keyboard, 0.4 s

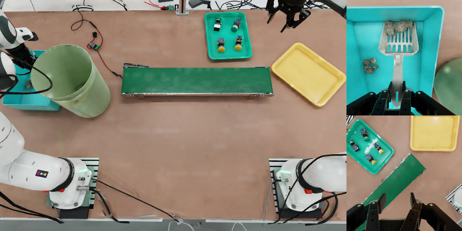R 357 602 540, 0 100 0, 70 0 -71, 55. L -713 900 539, -1 97 -23, 100 0 -4, 22. Camera 1034, -2 95 32, 100 2 0

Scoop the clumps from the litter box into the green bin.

R> x1 L> a2 r17 s30 i8 l1 x22
